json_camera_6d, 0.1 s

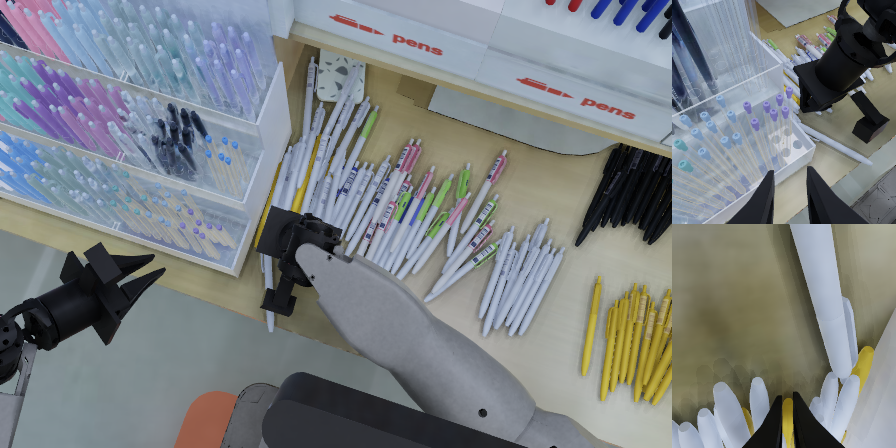R -62 13 1209, -15 -10 98, -93 -32 -18, 7. L -227 54 1027, 69 -39 61, 59 78 -18, 20. Camera 1193, 0 -23 -97
{"right": {"position": [-0.062, 0.013, 1.209], "rotation": [-0.332, 0.942, 0.047, -0.931, -0.319, -0.176], "gripper": 0.007}, "left": {"position": [-0.227, 0.054, 1.027], "rotation": [0.408, -0.484, -0.774, 0.594, 0.785, -0.178], "gripper": 0.020}}

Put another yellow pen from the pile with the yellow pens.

{"right": {"position": [-0.062, 0.015, 1.207], "rotation": [-0.332, 0.942, 0.047, -0.931, -0.319, -0.176], "gripper": 0.000}, "left": {"position": [-0.228, 0.052, 1.026], "rotation": [0.404, -0.483, -0.777, 0.595, 0.784, -0.178], "gripper": 0.021}}
